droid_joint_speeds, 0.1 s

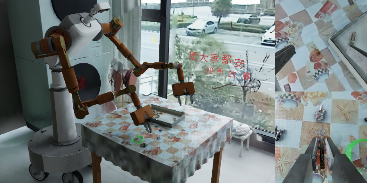R joints -31 92 75 -93 -24 84 50, 521 -152 37, 50 -17 -85, -31 -95 1, 11. L joints -1 77 -69 -62 -35 72 23, 676 232 95, 33 -41 -85, -78 -63 0, 84. Camera 999 -1677 881, -32 88 -34, 94 34 0

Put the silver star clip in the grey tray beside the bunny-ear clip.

[0.03, 0.00, 0.01, -0.12, 0.01, 0.13, -0.06, 0.92, 0.00, 0.00, 0.00, 0.00, 0.00, 0.00, 0.00, 0.00]
